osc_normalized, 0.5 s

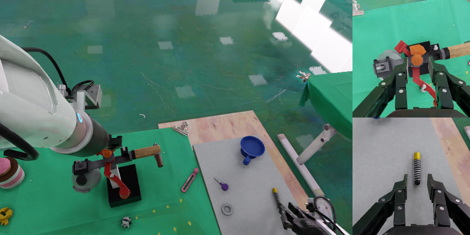R 379 -511 48, 74 -17 -65, -22 -97 0, 31. L 548 34 286, 45 -7 -89, -12 -99 1, 32. Camera 220 -48 763, 63 -19 -75, -20 -98 7

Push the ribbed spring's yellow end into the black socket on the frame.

[0.042, -0.019, -0.039, -0.002, -0.011, -0.003, 0.38, 0.000, 0.000, 0.000, 0.000, 0.000, 0.000, 0.32]
